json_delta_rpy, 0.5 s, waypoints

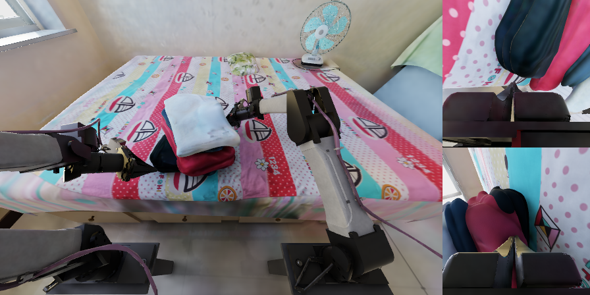R 528 4 36, 21 88 -44, -13 -42 -90, 0. L 250 241 58, 49 -53 -70, 48 -50 72, 0. Camera -10 0 468, 66 0 -75, 0 -100 0

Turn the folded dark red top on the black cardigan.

{"right": {"position": {"x": -22.1, "y": -70.7, "z": 33.8}, "rotation": {"roll": -2.0, "pitch": -1.6, "yaw": -4.2}}, "left": {"position": {"x": 37.3, "y": 59.4, "z": 16.8}, "rotation": {"roll": -5.0, "pitch": -4.8, "yaw": -7.4}}}
